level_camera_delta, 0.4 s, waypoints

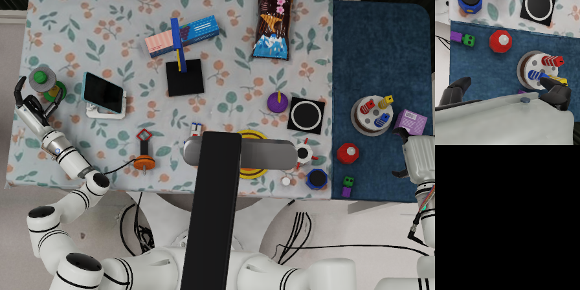R 431 1264 236, -28 93 25, -2 -26 96, 88, tips -2 50 130, -2 153 138, -12 91 82, -30 90 78, -49 95 76. L -464 1343 428, 29 -27 92, -95 1 30, 94, tips 15 42 134, 15 151 142, 22 87 83, 39 88 76, 57 95 71. Camera 1449, 0 98 20, 100 0 0

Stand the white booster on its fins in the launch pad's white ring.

R500500500500500500504t500500500i500500500 L512494441500515512505m500500500
